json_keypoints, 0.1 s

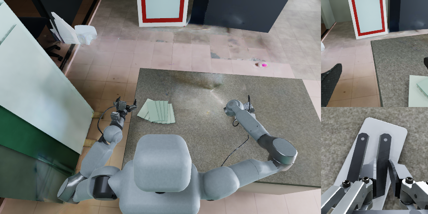R 504 -621 26, 16 -60 -79, -97 -26 0, 19. L 545 214 187, 96 -14 -25, -14 -99 -1, 100. Camera -100 9 1149, 52 -1 -86, 2 -100 2
{"right": {"points": [484.7, -549.2, 120.4, 522.7, -615.8, 26.1, 485.0, -625.8, 26.0]}, "left": {"points": [430.3, 230.1, 217.2, 536.8, 154.3, 186.8, 553.9, 273.4, 187.8]}}

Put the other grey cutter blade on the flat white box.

{"right": {"points": [483.8, -548.5, 119.0, 528.2, -612.6, 24.3, 479.3, -626.0, 24.0]}}
